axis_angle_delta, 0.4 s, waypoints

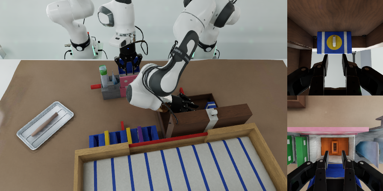R 347 -77 119, 25 4 -97, 17 -99 0, 33. L 558 235 91, -9 87 -48, -99 -10 1, 30. Camera 1060 -13 860, -60 1 -80, 1 100 0

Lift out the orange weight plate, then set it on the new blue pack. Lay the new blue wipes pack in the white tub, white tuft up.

right position: 0.7 0.0 -5.0; rotation: -0.22 -0.78 0.58 0.1; gripper: 3.3
left position: -0.3 3.5 -4.4; rotation: -0.60 -0.19 0.78 0.3; gripper: 3.0
